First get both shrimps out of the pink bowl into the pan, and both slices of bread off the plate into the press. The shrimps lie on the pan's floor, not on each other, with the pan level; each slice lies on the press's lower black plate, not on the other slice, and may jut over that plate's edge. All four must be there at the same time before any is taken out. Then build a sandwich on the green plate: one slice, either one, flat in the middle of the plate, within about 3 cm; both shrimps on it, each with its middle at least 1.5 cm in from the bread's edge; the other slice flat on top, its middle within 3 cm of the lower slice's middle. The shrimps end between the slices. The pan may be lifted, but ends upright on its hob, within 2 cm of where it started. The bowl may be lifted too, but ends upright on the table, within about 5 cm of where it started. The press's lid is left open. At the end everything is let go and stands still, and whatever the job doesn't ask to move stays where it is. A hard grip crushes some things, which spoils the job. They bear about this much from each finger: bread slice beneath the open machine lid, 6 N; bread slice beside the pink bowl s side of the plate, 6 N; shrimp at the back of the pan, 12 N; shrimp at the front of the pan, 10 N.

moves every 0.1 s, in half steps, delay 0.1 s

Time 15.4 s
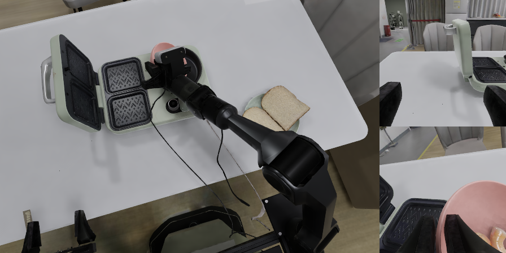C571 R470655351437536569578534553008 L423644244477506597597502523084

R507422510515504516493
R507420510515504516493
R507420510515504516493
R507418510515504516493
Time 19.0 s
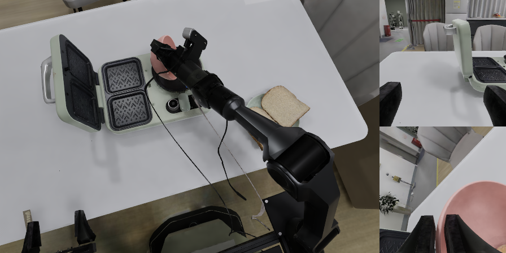C571 R475644360440526575551585511008 L423644244477506597597502523084

R529502519474516536493
R532502516476516538493
R536502514476516541493
R536502511477516542493
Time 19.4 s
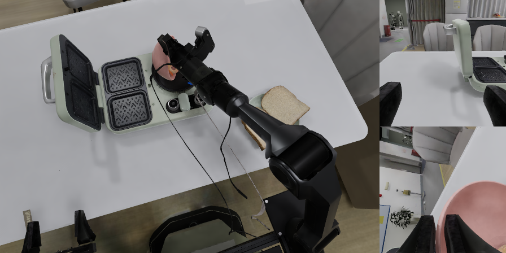C571 R480644363442526577533594493008 L423644244477506597597502523084

R534498510480514542493
R524492506490510529493
R521490503490508529493
R520492502491508527493
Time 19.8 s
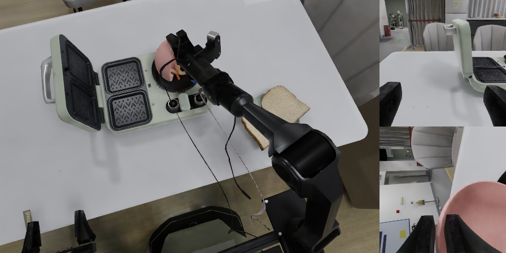C571 R485645365444524580511597479008 L423644244477506597597502523084

R518494501491508527493
R517498502491508530493
R519502504489508536493
R514500502491506530493
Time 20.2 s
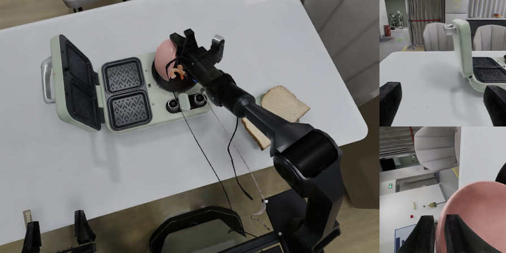C571 R487645366445520581494596472008 L423644244477506597597502523084

R513504501491506527493
R510508501491504527493
R508510500494504521493
R507510501495504517493
